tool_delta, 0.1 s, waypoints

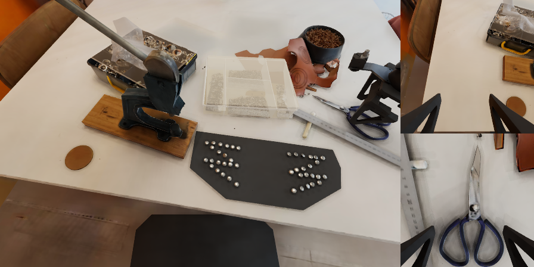R 397 349 275, -12 99 8, 57 0 82, 90. L -428 204 192, 13 67 73, 99 -1 -17, 64. Base. Camera 383, 0 87 50, 100 0 0

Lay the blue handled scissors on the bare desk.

R498502501500500500502 L500500500501501500500 B500500499
